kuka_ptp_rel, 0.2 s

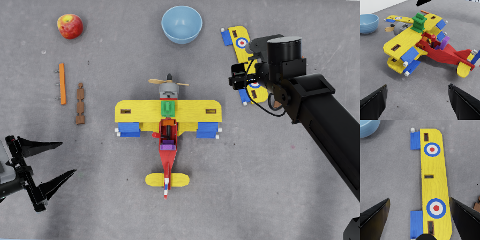R joints 13 111 84 -22 2 0, 509 -193 116, 63 12 -77, 19 -98 1, 69. L joints 22 67 39 -38 66 65, 263 238 166, 49 -79 -38, -85 -53 0, 67. Camera 145 -8 766, 32 0 -95, 1 -100 0

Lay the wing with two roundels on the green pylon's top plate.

R: PTP_REL {A1 -1.71, A2 3.32, A3 -0.93, A4 3.85, A5 -1.50, A6 -1.39}
R: GRIP(70.0)
L: GRIP(67.2)
